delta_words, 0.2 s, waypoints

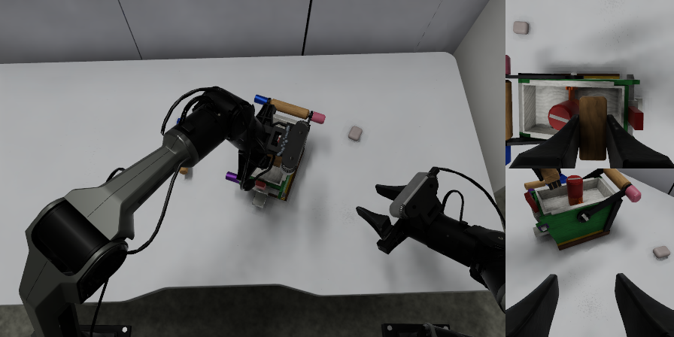R 213 702 240, -61 54 58, 68 -1 73, 50. L 25 700 330, 30 95 9, -34 20 -92, 23. Camera 853, -1 92 40, 100 1 0

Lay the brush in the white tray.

R left 2 up 1 near 1 tipleft 1 open 1 L left 2 down 16 away 3 tipaway 1 close 23
